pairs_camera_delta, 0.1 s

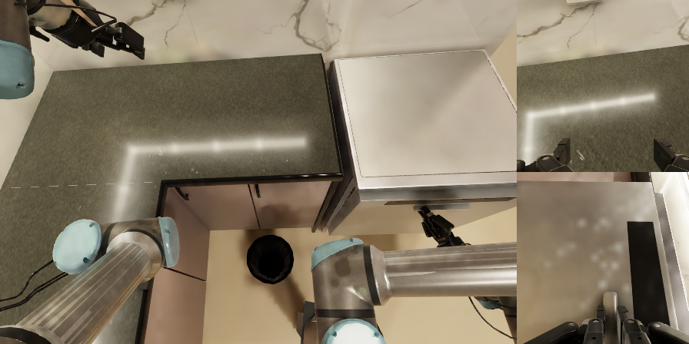R 567 133 929, -44 -81 39, -7 -40 -92, 16. L -287 -252 576, 12 -2 99, 99 11 -12, 88. Camera 1662, -7 -44 -89

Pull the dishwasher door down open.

R: position x=+1 y=+23 z=-7 rotation rx=+2.4 ry=-0.1 rz=-0.2 grip=-16
